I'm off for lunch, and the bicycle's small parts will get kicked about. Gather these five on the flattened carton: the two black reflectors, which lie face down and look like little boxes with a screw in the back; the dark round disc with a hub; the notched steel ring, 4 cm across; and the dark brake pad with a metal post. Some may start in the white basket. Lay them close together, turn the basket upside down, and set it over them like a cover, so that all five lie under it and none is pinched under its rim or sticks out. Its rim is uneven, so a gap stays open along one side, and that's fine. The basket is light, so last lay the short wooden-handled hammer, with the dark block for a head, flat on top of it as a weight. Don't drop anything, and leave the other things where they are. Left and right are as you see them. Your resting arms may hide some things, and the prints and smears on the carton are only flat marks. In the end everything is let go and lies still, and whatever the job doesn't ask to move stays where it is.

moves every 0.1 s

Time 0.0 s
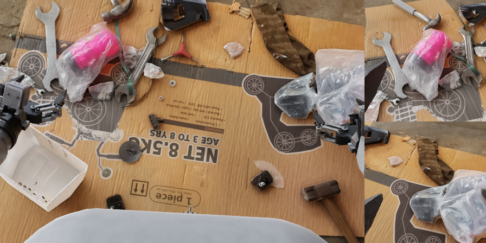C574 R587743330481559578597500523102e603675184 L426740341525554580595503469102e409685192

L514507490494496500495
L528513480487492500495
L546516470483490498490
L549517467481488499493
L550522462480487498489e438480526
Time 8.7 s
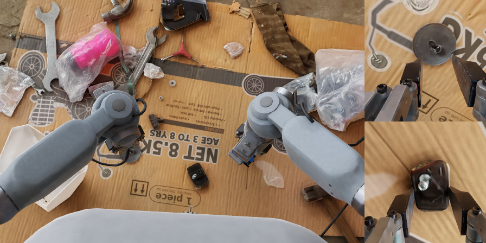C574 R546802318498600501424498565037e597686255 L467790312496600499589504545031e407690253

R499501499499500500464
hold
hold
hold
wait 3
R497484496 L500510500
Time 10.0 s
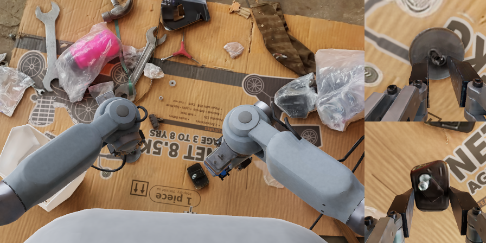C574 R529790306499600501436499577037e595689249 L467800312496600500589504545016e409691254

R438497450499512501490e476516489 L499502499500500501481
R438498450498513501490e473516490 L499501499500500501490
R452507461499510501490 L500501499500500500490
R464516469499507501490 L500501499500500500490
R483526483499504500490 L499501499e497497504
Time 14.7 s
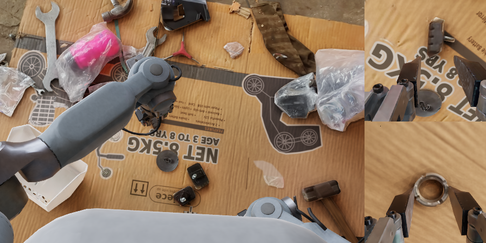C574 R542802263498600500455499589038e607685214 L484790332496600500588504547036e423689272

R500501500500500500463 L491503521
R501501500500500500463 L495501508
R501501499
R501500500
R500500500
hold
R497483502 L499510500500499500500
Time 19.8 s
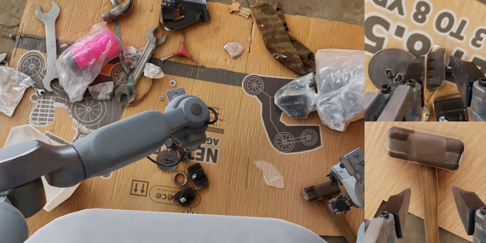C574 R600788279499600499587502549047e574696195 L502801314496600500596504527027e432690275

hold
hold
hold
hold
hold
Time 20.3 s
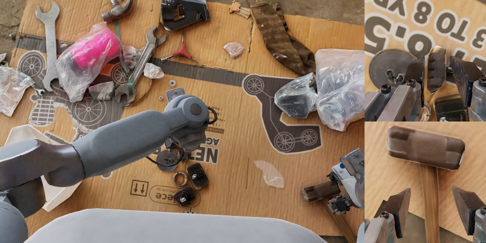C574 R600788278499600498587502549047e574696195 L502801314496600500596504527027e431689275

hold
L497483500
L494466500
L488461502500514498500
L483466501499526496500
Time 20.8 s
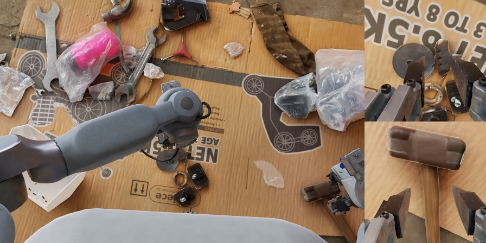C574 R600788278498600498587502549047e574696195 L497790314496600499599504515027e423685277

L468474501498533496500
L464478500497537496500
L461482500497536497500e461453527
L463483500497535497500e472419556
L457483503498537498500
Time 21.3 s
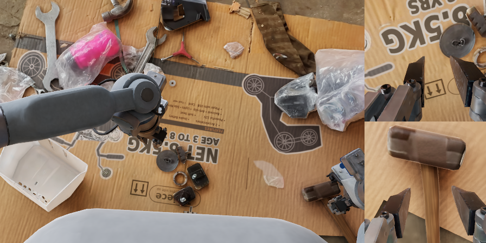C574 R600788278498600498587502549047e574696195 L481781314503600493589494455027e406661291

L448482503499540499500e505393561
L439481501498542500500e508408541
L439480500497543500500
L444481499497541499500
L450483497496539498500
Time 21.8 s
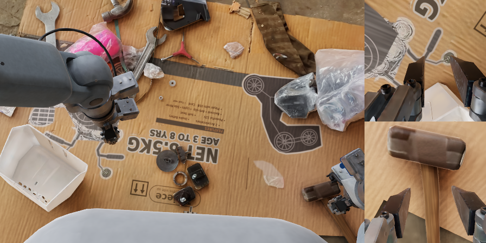C574 R600788278498600498587502549047e574696195 L456772315501599487534487407027e407625306

L451482497496539498500e511455509
L451482499496539498500e512458507
L449482499496540498500
L450483498496539498500
L457484498497534498500
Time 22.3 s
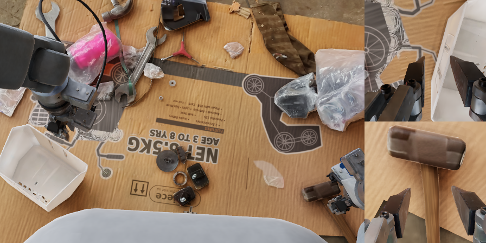C574 R600788278498600498587502549047e574696195 L433764316495598482463481409027e410607308

L462485498497530498500e493482494
L479491497498517499500e493491495
L494497498499504500500
L502500498
hold
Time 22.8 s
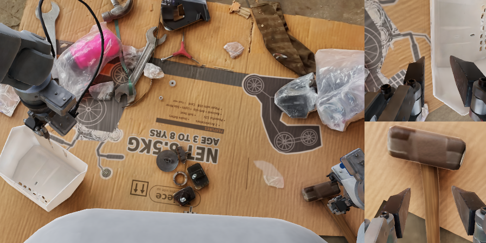C574 R600788278498600498587502549047e574696195 L425761315492598481445480419027e408604307

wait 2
L499513497500500499500
L498525495
L496532492500499500500
L497532494
L497531494501498500500
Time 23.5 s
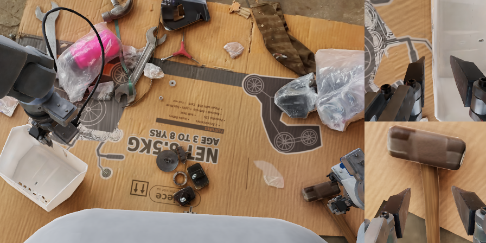C574 R600788278498600498587502549047e574696195 L424773313494598481446481418027e409613308

L497530495e498529499
L498519496500499501474
L499508499500499500474
L501501501500500500484
hold
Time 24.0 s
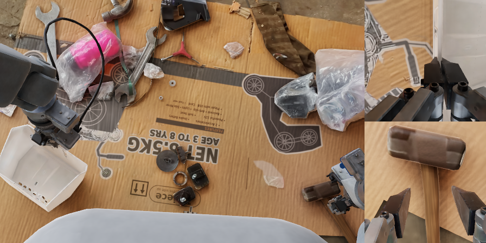C574 R600788278498600498587502549047e574696195 L423779312493598481446481418002e408618308

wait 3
L501486500
L503472501
L515463504510504493499
L527462506519509486499
L529465494521509482499
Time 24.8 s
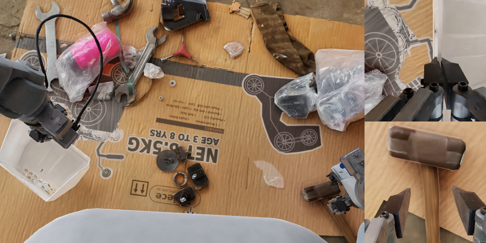C574 R600788278498600498587502549047e574696195 L430766316506600501439504421002e399607301

L527469492523507480499e447484454
L519476489522504480499e445499447
L516480488522503479499
L510486489523503478499
L505491488522502478499
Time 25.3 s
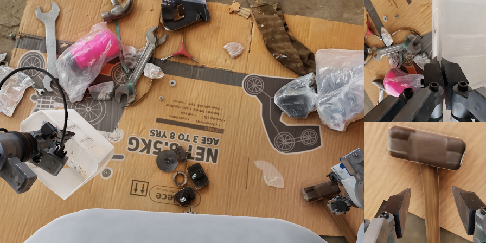C574 R600788278498600498587502549047e574696195 L440754314545580540445560442002e376610279

L499498486521501479499
L497502487522500479499
L494509487522501479499
L493514486522501480499
L493520486521501480499
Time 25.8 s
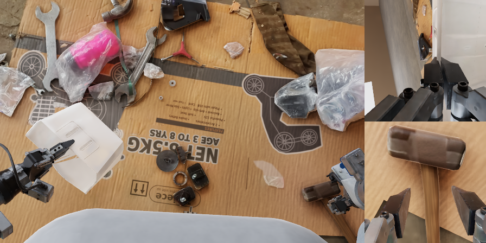C574 R600788278498600498587502549047e574696195 L440753309570533563478594476002e375637271

L494523486521501480499
L494526489515501487499e523574473
L494527492509501494499e508550455
L491523500505499498499
L493523503
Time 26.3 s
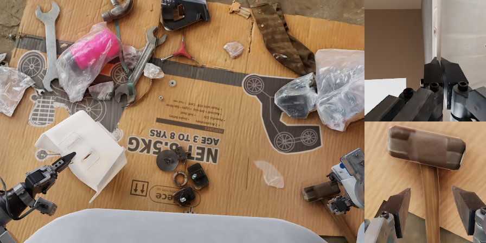C574 R600788278498600498587502549047e574696195 L439764305575507566495600494002e383667260

L498513502501500500525
L499504501500500500525
L498501501500500500519e496499492
L499500500500500500505e496499493
L497500501
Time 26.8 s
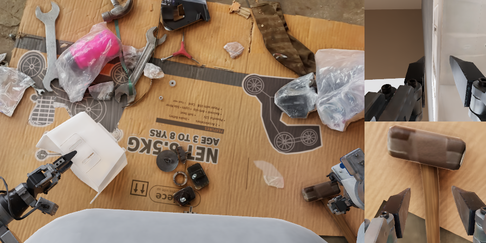C574 R600788278498600498587502549047e574696195 L439767306575507566496600494026e384670257

hold
hold
hold
hold
hold
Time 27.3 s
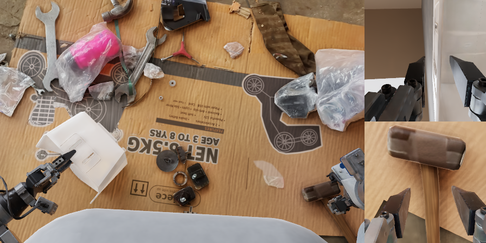C574 R600788278498600498587502549047e574696195 L439766306575507566496600495026e384670256

hold
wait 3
L488498489
L476495479
L467492483495489502500
L466487496492478503500
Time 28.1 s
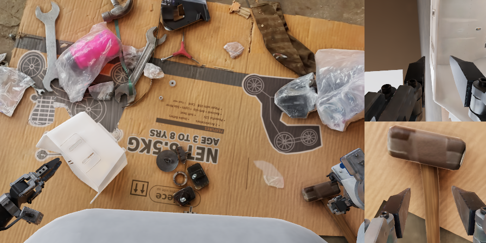C574 R600788278498600498587502549047e574696195 L427764301567512573493599490026e378664250

L482483507485473501500
L492483516480470499500e471452480
L499482520476471497500e475451483
L501485519473473495500
L502488518471477495500
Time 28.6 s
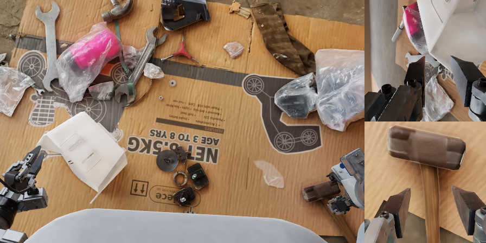C574 R600788278498600498587502549047e574696195 L418762307525550583506585447026e365641243

L503489519471479496500
L502491519471481497500
L503493519470482497500
L500494520472484499500
L500494522475486499500
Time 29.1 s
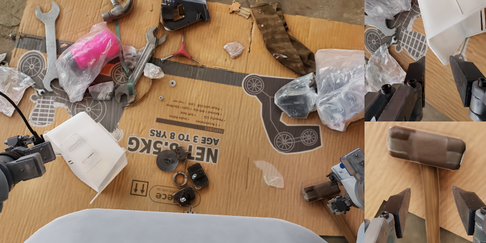C574 R600788278498600498587502549047e574696195 L416763311502589545531543415026e363629245

L499496518479489500500
L497497518483491501500
L496500513483491502500
L492500511481492504500e526459585
L484500513474490506500e543451601
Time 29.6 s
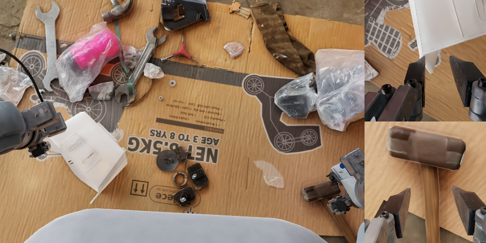C574 R600788278498600498587502549047e574696195 L421765311499599510545509411026e370626266

L475498519469488507500e560453604
L470495529475489508500e562468582
L475499525480490507500
L484502512489494504500
L489502510498498503500
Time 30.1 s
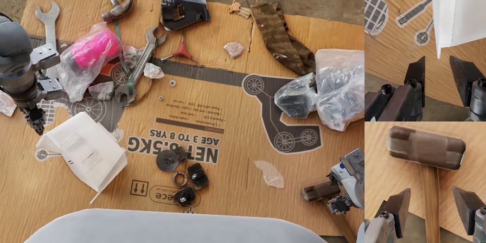C574 R600788278498600498587502549047e574696195 L415764318493596474558482420026e393617298

L495501500e504498503
hold
L498499503
L499499503
L499499502
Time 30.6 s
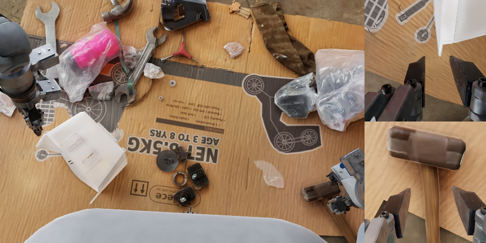C574 R600788278498600498587502549047e574696195 L414765318492596473558482421026e394617298

hold
hold
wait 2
L500513491501495500500
L499526482501491500500
L498534477499494500500e505520503
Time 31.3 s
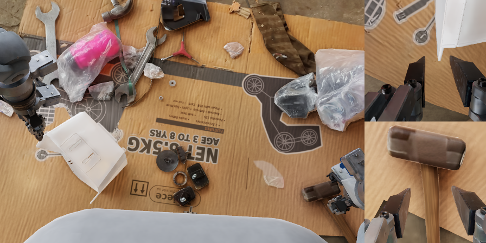C574 R600788278498600498587502549047e574696195 L414771314494596474564484425026e393620298

L499535484e514519510
L497521493
L495509494
L498503499500500500474e512495509
L500502499500500500474e516493513
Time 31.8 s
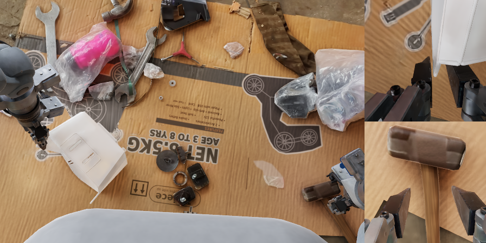C574 R600788278498600498587502549047e574696195 L414778311495596473565483426010e398624301

L496500500500501501484
L497500500
hold
hold
hold
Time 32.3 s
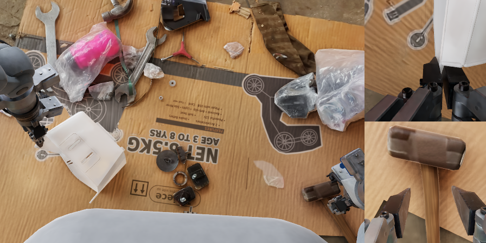C574 R600788278498600498587502549047e574696195 L413778312494596474564483425004e400623302

hold
hold
hold
hold
L504485500501500499497
L507471500
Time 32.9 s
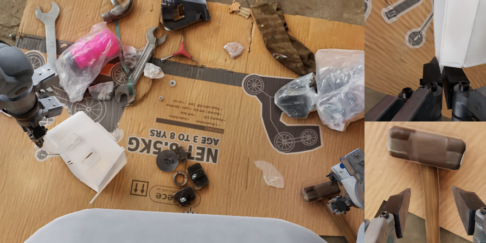C574 R600788278498600498587502549047e574696195 L414775311495596474564483425004e398621301

L527474502510503488497
L546484502518506478497e468477474
L559498495519506474497e470498473
L564509497520508474497
L564517498520507474498
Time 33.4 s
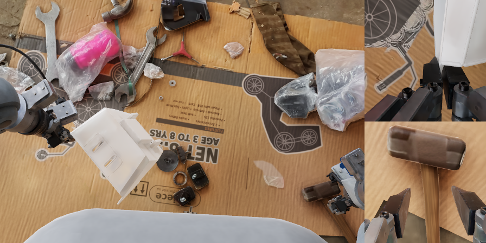C574 R600788278498600498587502549047e574696195 L439773314533594505549488413004e387619292

L563520499518506475498
L561522502518506476498e501553492
L560523505518506477498e508561493
L558524506517505479498
L558524508517505480498
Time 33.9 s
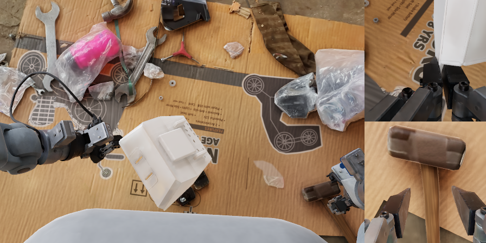C574 R600788278498600498587502549047e574696195 L472782317571566525534499406004e390645289

L551522508515504482498
L542521507513504484498e524564477
L520514505508502492498e509539478
L500508506502498498498
L496501505
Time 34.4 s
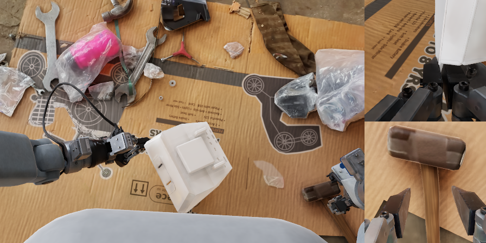C574 R600788278498600498587502549047e574696195 L486788318582548529530506405004e400665284

L499499503
hold
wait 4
R499513500 L501508501
R499526500500499500500 L503517502
R497532499 L503522501e509523485
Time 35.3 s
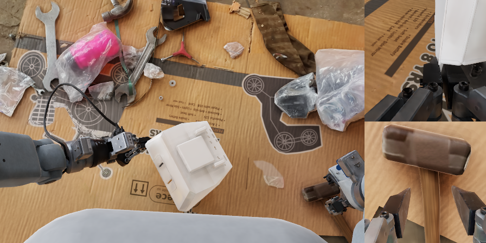C574 R599794279499600499587502549047e572697197 L487792319583548529530506405004e402669283

R498532499500498501500 L500521501e506523481
R498519500500499501460 L497521503
R500507499499500500460 L499520502
R500501501500500499464 L500513501501500501514
R500500501500500500477e493502502 L498506500501500501514e498508487
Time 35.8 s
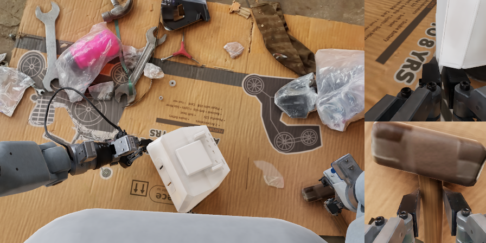C574 R599801278498600498586503550024e570698199 L487800319583548530530507405009e406677277

R500500501500500500477e493502502 L499503500500500501511e495505488
R500500501500500500477 L498501502
hold
L499501498
hold
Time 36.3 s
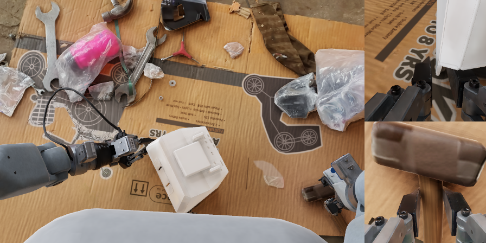C574 R599801278498600498586503550024e569699200 L487800319582548530531507405016e405678275

hold
hold
hold
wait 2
R498484501 L484495494
R496467502 L467490488
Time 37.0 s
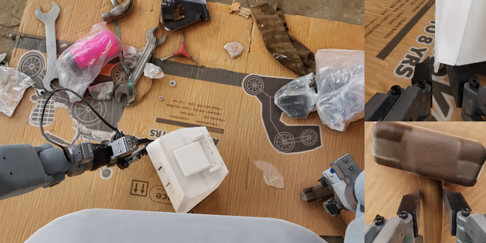C574 R597798277497600497587504550024e570698198 L483799318582548530531507405016e401676273

R490458507501490500490 L455477488
R487458511502480499490 L457465489e453470476
R476463511502472499490 L468456496e454468473
R471467512502468499490 L478453502
R468469512502467500490 L495469502
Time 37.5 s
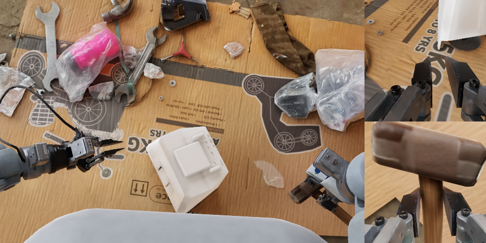C574 R587781281498600497559503581024e581694195 L464782314582549530531507405016e382662265

R468469512502467500490 L502487502
R466470513502467500490e536489514 L504498500e499504492
R463470516502467500490e553482526 Le499505490
R461470516502466500490
R458471516502466500490 L499501499
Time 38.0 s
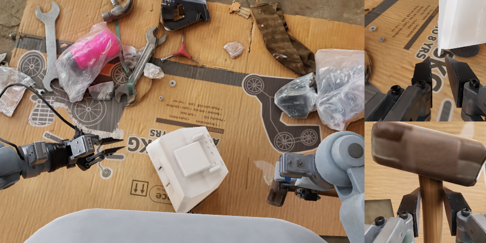C574 R568768287498600497504503600024e601687206 L465781314582548530531507405016e380661263

R455473517502466500490e542479558
R457475518503466500490e533480563
R451477520503466501490 Le499505489
R443478522503467502490 Le499506488
R439482524503468502490
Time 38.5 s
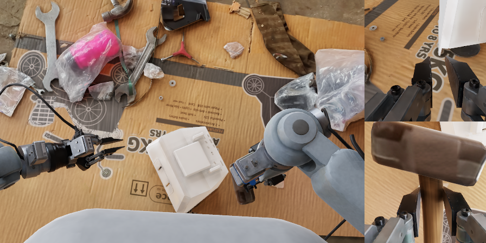C574 R542758294496600497449500586024e612680237 L465781315582548530531507405016e380662260

R439486525503469502490e482493575
R438493524502473502490e471499565
R438497525503478503490
R450505521502484503490 Le499505490
R463510516501488502490e475497534 Le499505489
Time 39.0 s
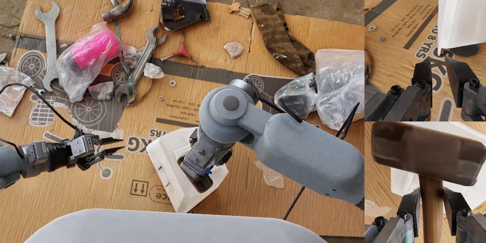C574 R513759303492600496420496559024e599681262 L465781315582548530531507405016e380663259

R481516512501494500490e487491528
R490518511502497499490
R497511507502499499518
R496502505501499500518e501490512
R498499504501500501516e502490512
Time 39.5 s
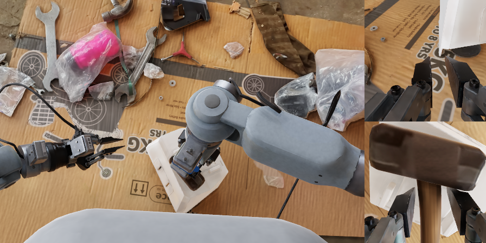C574 R508765304492600496418496556038e596678270 L465781315582548530531507405016e380663258

R502498507502500500505 Le500504493
R500498504 Le500503494
R498497503
R499498501
R500499502
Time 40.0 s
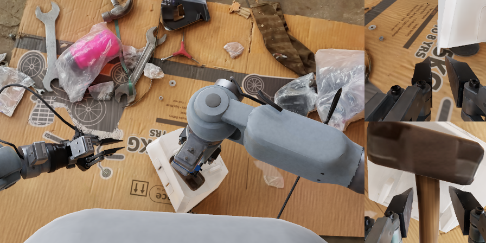C574 R509765305492600497418495556041e596677271 L465781314582548530531507405016e380664256

R500499502
hold
hold
hold
hold
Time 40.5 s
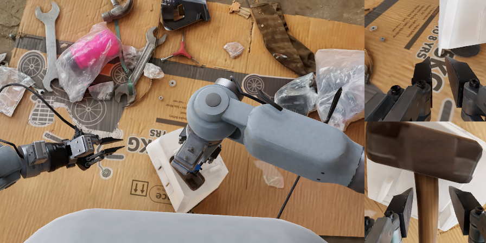C574 R509764306492600497417495556041e597676271 L465781315582548530531507405016e379664256

R503485500
R505471500
R522466501e526472508
R539470500e539462503
R558481502
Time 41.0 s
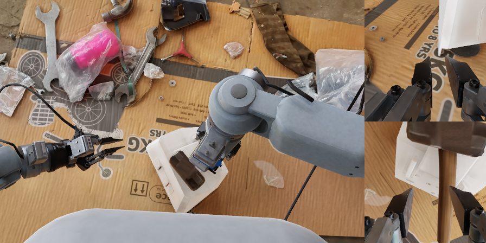C574 R521752305492600497418495557041e608666271 L465781315582548530531507405016e379664256

R561488499
R554492498
R544493498e530470482
R522496498e516480493
R509499500
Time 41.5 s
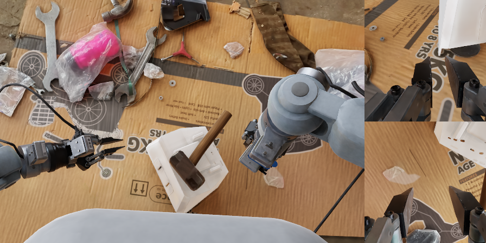C574 R542749305492600498418495557041e623654262 L465781315582548530531507405016e379664256

R498500499
hold
hold
hold
hold
